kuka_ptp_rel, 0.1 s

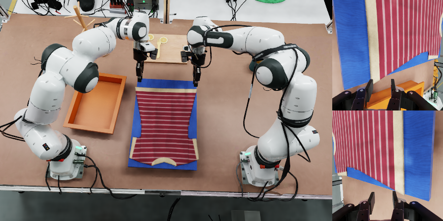R joints 15 33 20 -96 12 94 -60, 387 -171 149, -63 1 -77, 77 1 -63, 38. L joints -47 39 16 -86 -26 87 69, 405 147 149, -63 3 -78, -78 4 63, 37. Camera -276 0 1282, 40 -1 -92, 3 -100 2

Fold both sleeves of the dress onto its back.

R: PTP_REL {A1 -0.29, A2 -3.15, A3 1.07, A4 -4.71, A5 0.30, A6 3.19, A7 -3.26}
R: GRIP(37.2)
L: PTP_REL {A1 -0.77, A2 -1.70, A3 0.03, A4 -2.50, A5 0.71, A6 2.37, A7 2.64}
L: GRIP(37.6)
